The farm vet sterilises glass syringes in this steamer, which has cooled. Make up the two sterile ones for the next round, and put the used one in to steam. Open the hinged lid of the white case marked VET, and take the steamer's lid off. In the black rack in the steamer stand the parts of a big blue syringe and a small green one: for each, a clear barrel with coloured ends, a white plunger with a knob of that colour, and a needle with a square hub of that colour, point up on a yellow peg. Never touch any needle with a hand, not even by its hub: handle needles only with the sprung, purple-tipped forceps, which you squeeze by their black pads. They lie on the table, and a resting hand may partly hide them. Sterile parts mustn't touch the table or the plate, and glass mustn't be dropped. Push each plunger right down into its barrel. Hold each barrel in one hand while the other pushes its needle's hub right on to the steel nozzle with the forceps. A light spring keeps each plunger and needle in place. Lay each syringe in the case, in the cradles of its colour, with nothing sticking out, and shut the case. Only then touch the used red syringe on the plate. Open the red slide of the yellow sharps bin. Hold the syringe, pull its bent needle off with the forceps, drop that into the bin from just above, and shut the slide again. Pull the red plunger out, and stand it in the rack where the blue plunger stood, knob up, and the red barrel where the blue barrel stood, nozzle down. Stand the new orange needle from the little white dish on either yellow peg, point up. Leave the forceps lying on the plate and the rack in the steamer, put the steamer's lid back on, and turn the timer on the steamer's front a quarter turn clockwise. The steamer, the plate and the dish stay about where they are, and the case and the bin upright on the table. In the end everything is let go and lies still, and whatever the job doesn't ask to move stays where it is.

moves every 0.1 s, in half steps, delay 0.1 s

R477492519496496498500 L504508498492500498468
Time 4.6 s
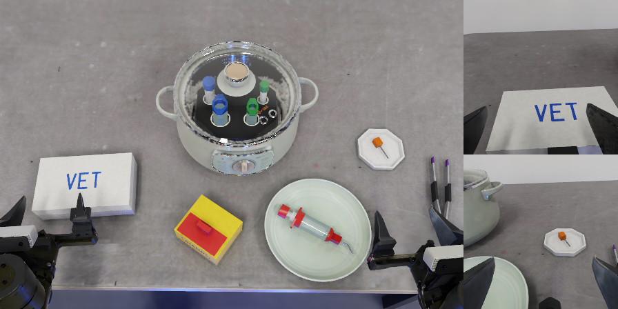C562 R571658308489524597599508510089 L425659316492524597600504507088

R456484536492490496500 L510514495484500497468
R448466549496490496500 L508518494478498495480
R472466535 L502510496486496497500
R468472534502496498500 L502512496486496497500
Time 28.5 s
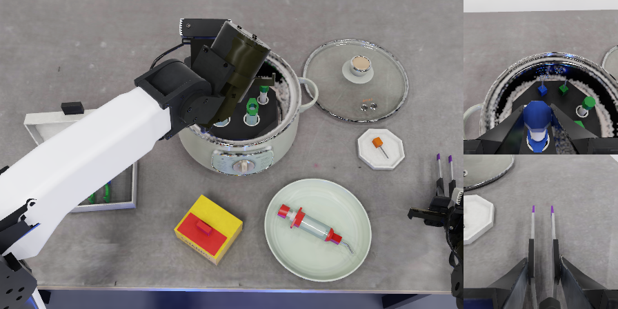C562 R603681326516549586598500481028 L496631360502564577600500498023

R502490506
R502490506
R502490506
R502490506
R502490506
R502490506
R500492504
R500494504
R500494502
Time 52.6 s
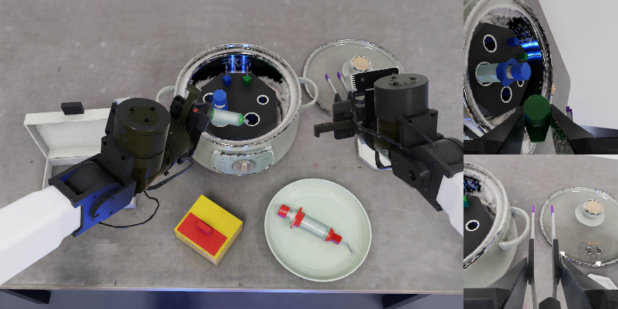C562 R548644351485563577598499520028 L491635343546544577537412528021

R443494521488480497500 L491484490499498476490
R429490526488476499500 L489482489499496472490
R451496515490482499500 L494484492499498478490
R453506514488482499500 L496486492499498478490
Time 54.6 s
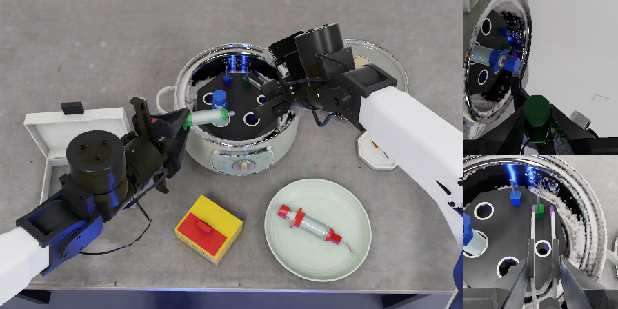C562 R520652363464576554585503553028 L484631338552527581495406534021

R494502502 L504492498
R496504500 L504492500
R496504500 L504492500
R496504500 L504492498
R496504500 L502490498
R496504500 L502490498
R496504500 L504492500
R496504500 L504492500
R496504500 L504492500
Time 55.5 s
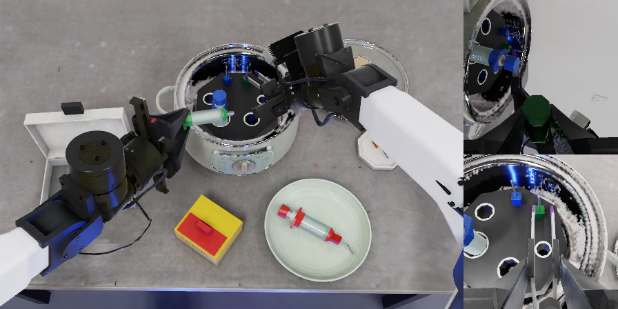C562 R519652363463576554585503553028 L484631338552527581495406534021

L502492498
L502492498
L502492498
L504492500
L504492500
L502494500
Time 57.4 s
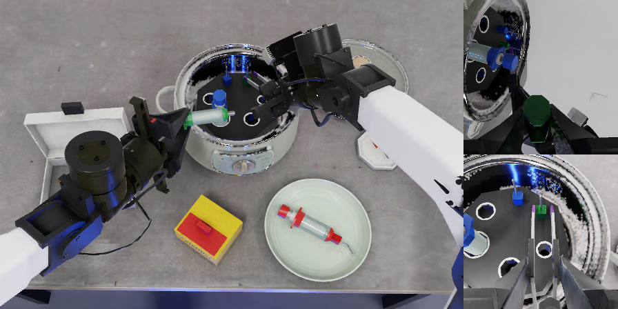C562 R519652363463576554584503553028 L484631338553526581494406533021

R492516506
R494522508
R496522508
R498520506
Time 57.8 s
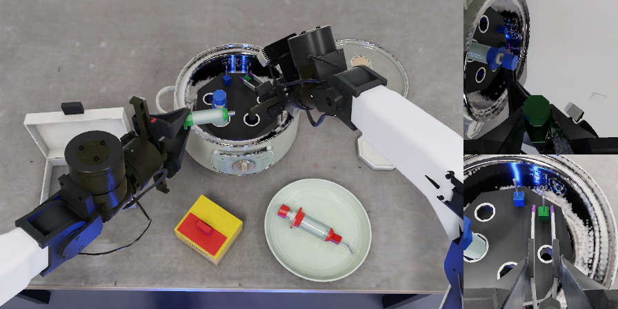C562 R517656365463576553584503554028 L484630337553525581494406533021

R500510504
R500506502
hold
hold
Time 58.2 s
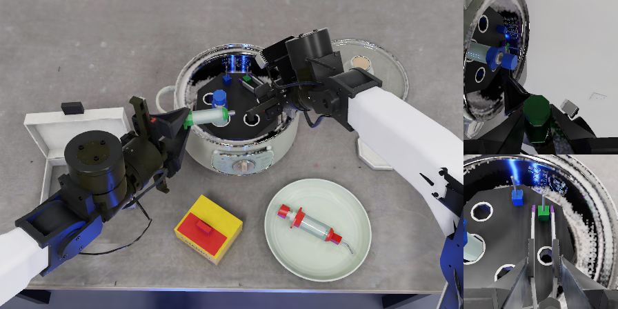C562 R517657365463576553584503555028 L484630338553525581494406533021

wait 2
R502502500500502500484
R502502500500502500484
R502500498500500500489
R502500498500500500489
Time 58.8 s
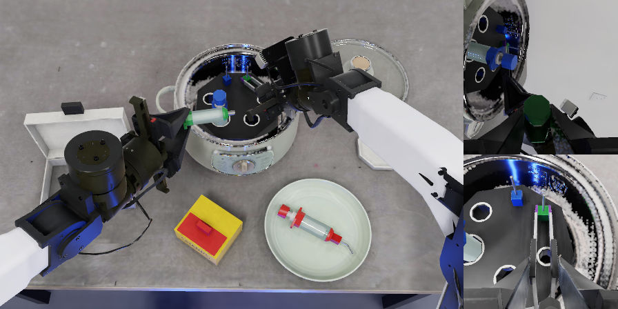C562 R517657366463576554584503554024 L484630338553525581494406533021

R502500498500500500489
R502494498
R502486498
R504480498
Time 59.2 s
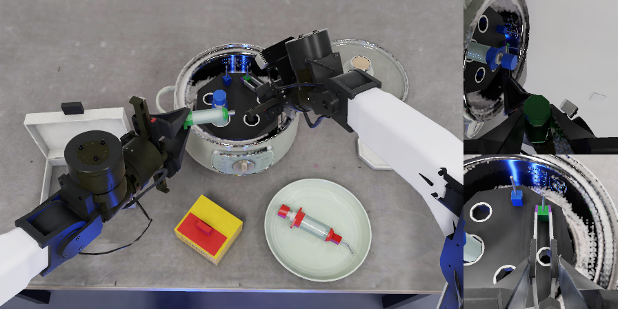C562 R517657365463576554584503554024 L484630338553525581494406533021

R502476498
R507472484493504514490
R512470469487508527490
R512470461484510537490
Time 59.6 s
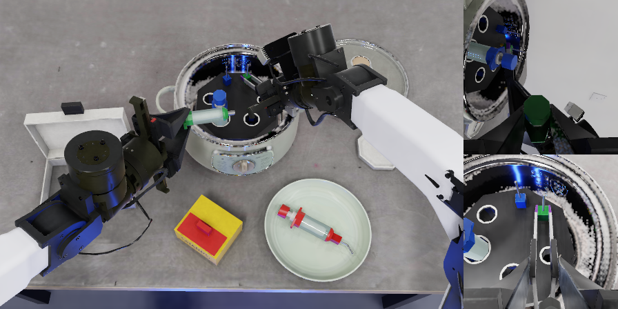C562 R518653363458575552584510553024 L484630338553525581494406533021

R510472461482512539490
R508470462484512541490
R508468464484510541490
R508468464484510541490
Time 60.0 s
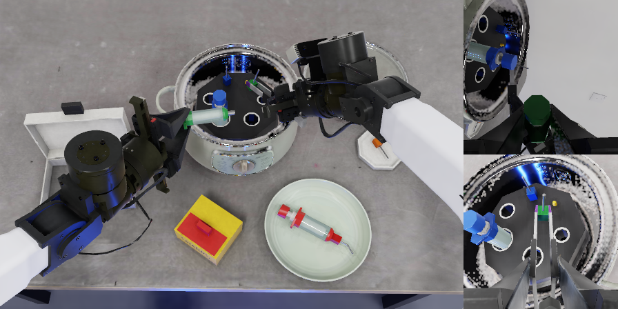C562 R520649355445569547582536544024 L484630338553525581494406533021

R506470462484510541490
R506470460484512541490
R506468462486512539490
R506468462486510539490
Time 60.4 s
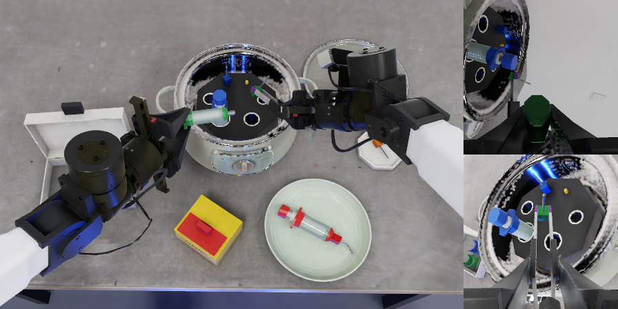C562 R522645348433559545574559532024 L484630338553525581494406533021

R506470462484510541490
R504470460484510541490
R504470460486510541490
R502468460486510541490
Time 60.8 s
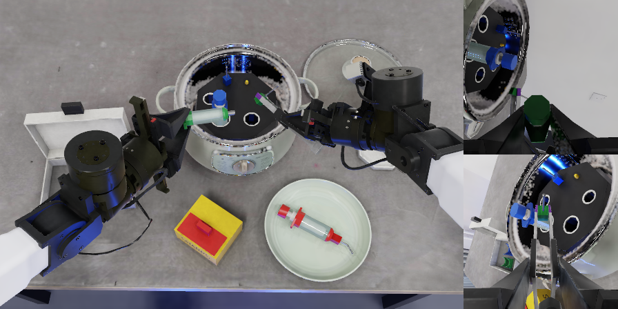C562 R523642340424546545559578520024 L484630338553525581494406533021

R502468460486510539490
R500468460486510539490
R500470460486512541490
R496470460484512541490
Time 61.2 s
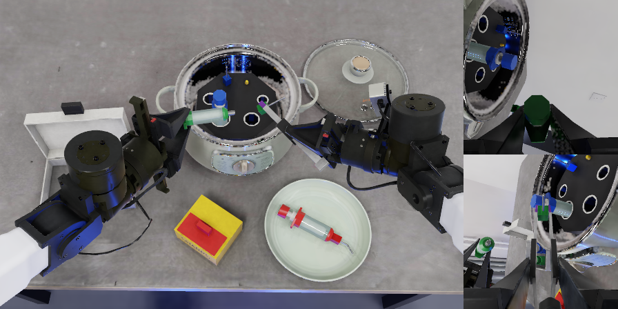C562 R523638332418532547539592507024 L484630338553525581494406533021

R494466462486510541490
R495472478491506526490
R491470480491506526490
R485470473490508531490
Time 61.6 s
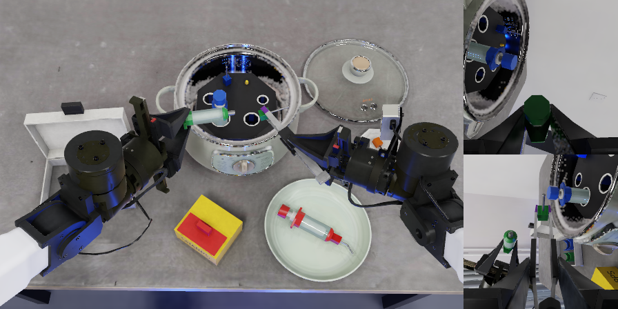C562 R523635327416521550523597498024 L484630338553525581494406533021

R479462477486512537490
R475456489486514539490
R486468499491510526490
R498482502499506512490
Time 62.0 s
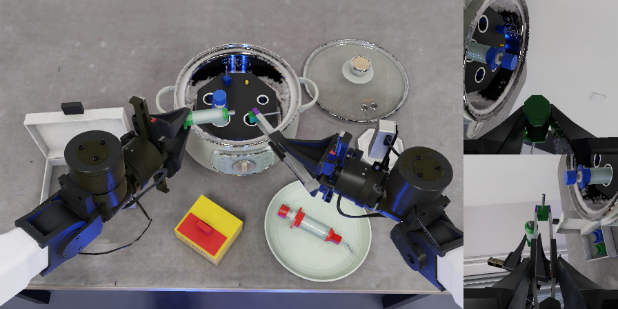C562 R518630323415508553502599489024 L484630338553525581494406533021

R504492502
R504496500
R502494500
R502494500
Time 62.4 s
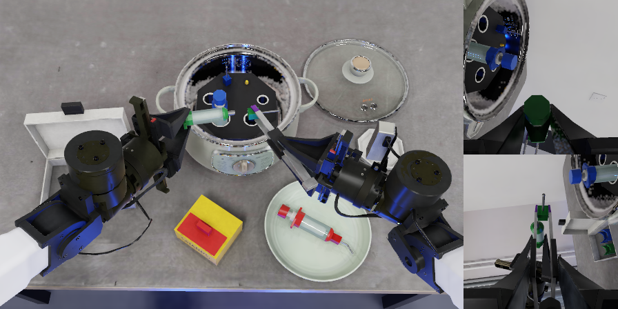C562 R517629323416506554499599488024 L484630338553525581494406533021

R502494500
R502494500
R498492498
R492490498
R488490499502500500490
R488488499
R490490499500502498490
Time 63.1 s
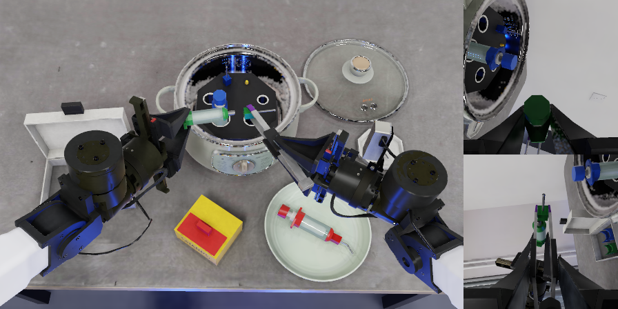C562 R516628323416506554499599488024 L484630338553525581494406533021

R490490499
R496492498
R500494500
R502494500
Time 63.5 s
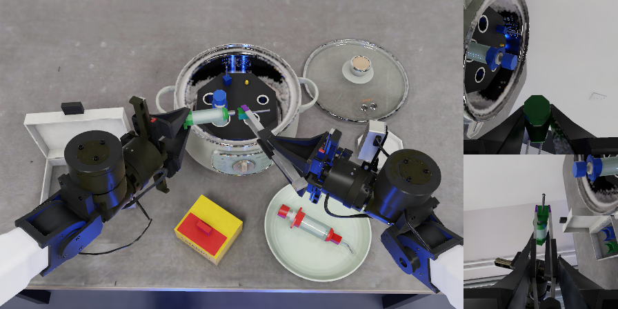C562 R514628323416507554500599487024 L484630338553525581494406533021

R502494500
R502494500
R502494500
R502494500
R502496500
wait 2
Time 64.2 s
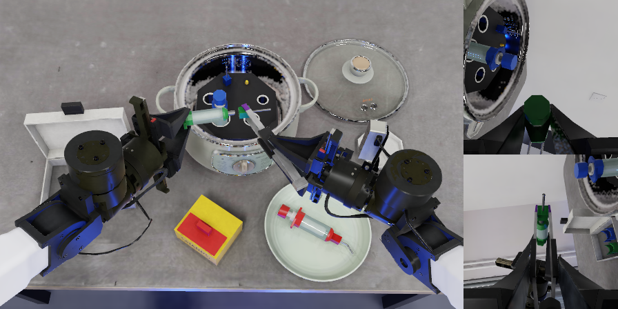C562 R514627323416506554500599488024 L484630338553525581494406533021

hold
R500498500502500500490
hold
hold
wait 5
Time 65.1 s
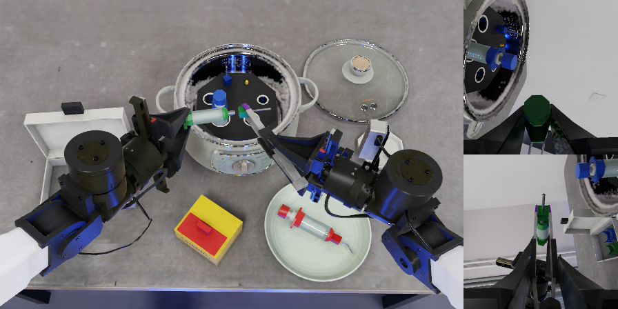C562 R514627323416506554500599489024 L484630338553525581494406533021

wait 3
R498500500
R494500498
R490500499
R490500499
R490500501
R488498501
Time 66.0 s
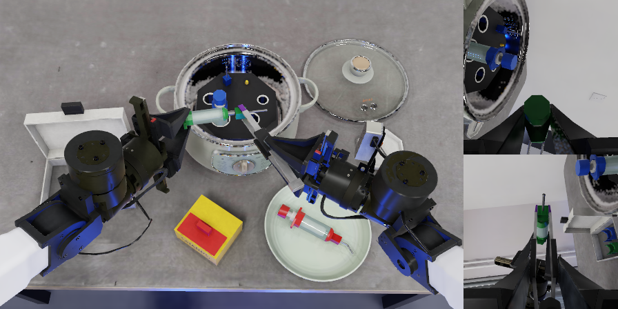C562 R512628322416506555500599489024 L484630338553525581494406533021

R484498499
R482500497
R482500497
R482500495 L504498498
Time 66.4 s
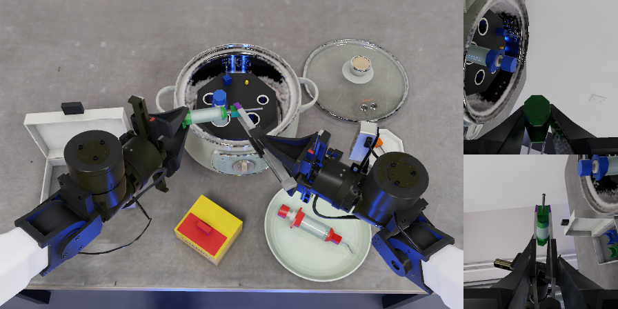C562 R510627323418506556500599489024 L484630338552525582494406533021

R486500495 L506500498
R492500496 L504500498
R494500494 L504500496
R494498494 L506498496
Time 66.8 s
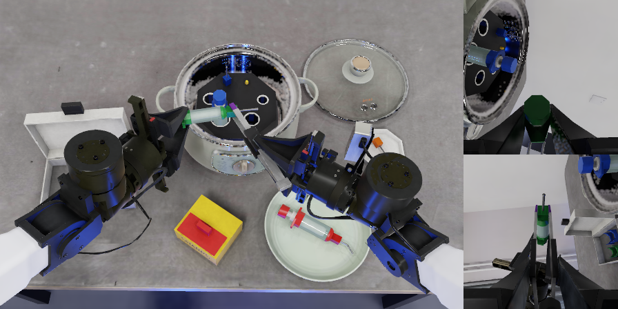C562 R509627323418506556500599489024 L484630338552525582494406533021

R494500494 L506500496
R496500494 L506500498
R496500494 L506500496
R500500496 L506500496
R506500496 L506500496
R506500496 L506500498
R504502496 L504500498
hold
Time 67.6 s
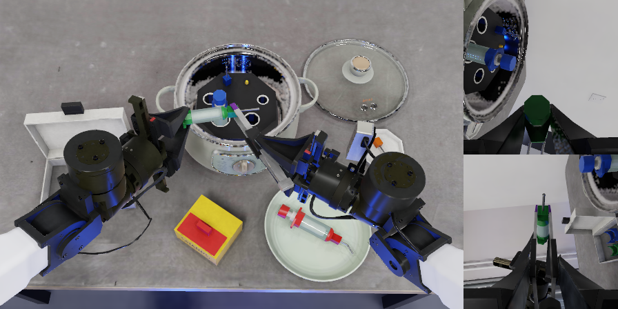C562 R509627323417506555500599490024 L484630338553525581494406533021

hold
hold
R500502498500498498514
hold
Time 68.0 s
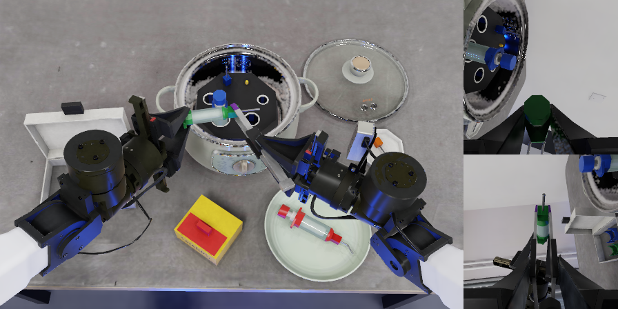C562 R509627322417506555500599490025 L484630338553525581494406533021

hold
R500500500500500500491 L496502502
R500500500500500500490 L496502502
R500498500500500500494
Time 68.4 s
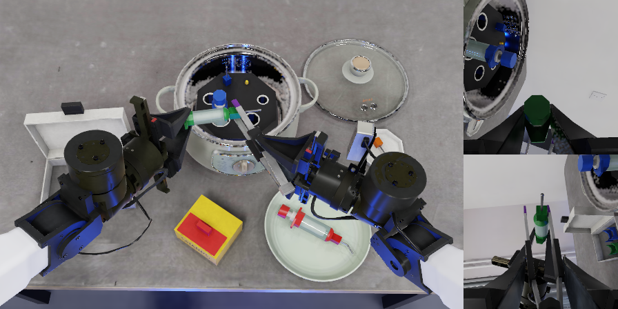C562 R509627322416506555501599490028 L485630337554525580494406533021

hold
hold
hold
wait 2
R507498488
